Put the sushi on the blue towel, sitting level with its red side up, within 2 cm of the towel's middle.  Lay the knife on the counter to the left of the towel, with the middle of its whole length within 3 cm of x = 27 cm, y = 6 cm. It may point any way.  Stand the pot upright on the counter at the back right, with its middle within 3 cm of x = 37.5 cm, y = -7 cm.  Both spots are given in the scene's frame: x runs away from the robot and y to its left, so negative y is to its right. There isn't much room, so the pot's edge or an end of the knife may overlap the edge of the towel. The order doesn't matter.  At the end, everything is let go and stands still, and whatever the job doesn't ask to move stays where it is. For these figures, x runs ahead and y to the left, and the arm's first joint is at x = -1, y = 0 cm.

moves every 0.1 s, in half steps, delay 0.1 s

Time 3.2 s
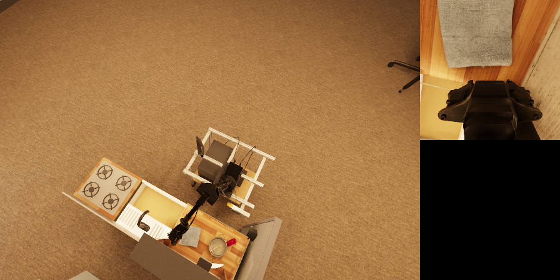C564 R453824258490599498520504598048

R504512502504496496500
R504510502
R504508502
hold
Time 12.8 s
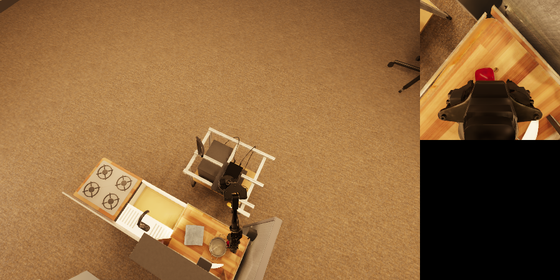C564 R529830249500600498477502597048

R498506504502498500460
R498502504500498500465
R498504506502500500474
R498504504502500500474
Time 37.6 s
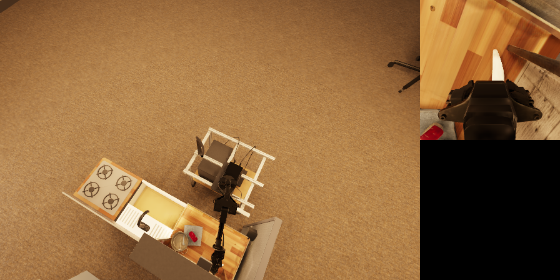C564 R506822226501600499505501600046

R518510488
R516508488500496502500
R512502492
R508500494
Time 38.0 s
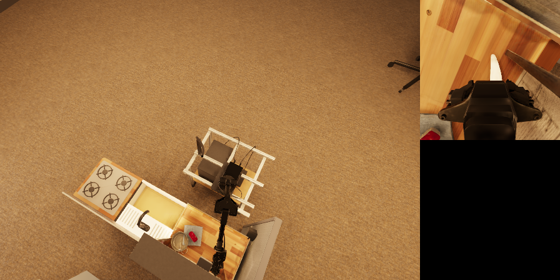C564 R508823225501600500505500600046

R506500494
R506500496
R506500496
R506500496
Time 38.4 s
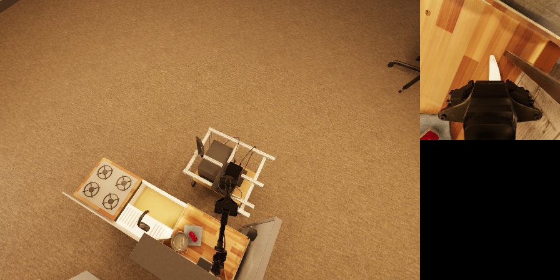C564 R508823225501600499504501600046

R504498496
hold
hold
hold
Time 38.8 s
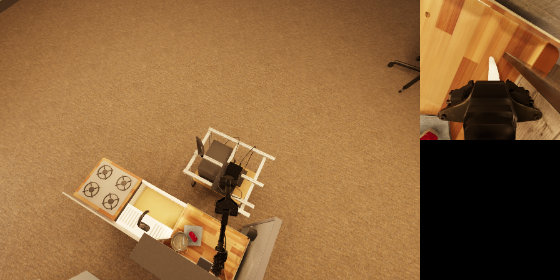C564 R508824224501600499504501600046

R498520500
R500536500
R502542500
R502538500
R500530502
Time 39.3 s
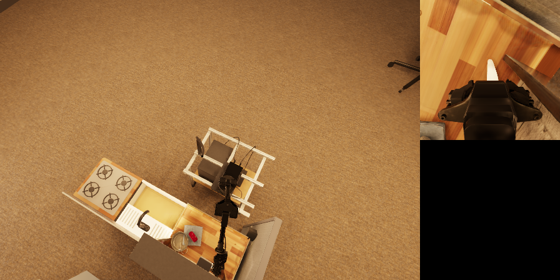C564 R509829223500600499503501600046

R498524502
R498514502500500498460
R498506500498500498460
R496502502500500500467
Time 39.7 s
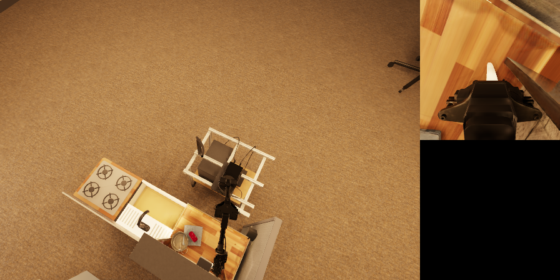C564 R509832223500600499503501600021

R498504502500502500479
R496502500498502500479
R498504502500500498479
R500488504
R502470508
R504456510
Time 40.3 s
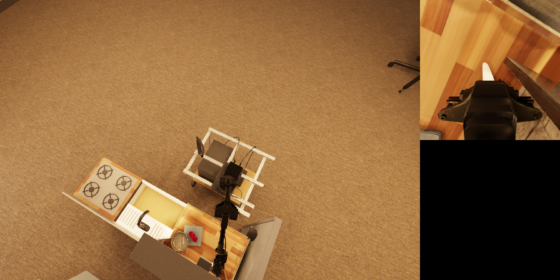C564 R509831224500600500503500600021

R504450512
R504462506
R502480502
R500492504
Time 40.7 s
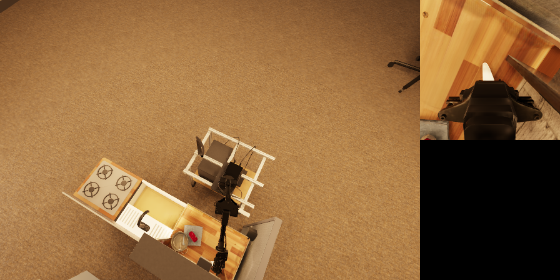C564 R509826225500600499503501600021

R500494504
R500494504
R500494502
R500494502
R502496500
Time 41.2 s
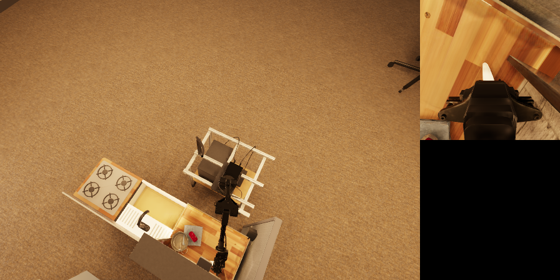C564 R509826225500600500503500600021

hold
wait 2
R502500530500512500490
R506500560500524500490
R505498572498528500490
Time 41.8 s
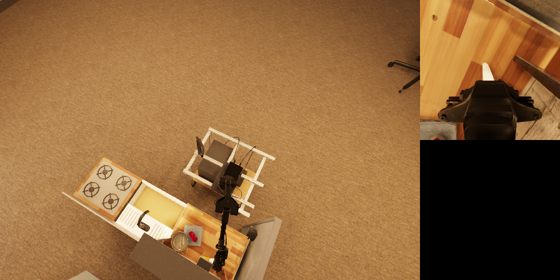C564 R510826232501600502511498599021

R505494570496528502490
R506494560498526502490
R506504554498522500490
R504512544496520500490
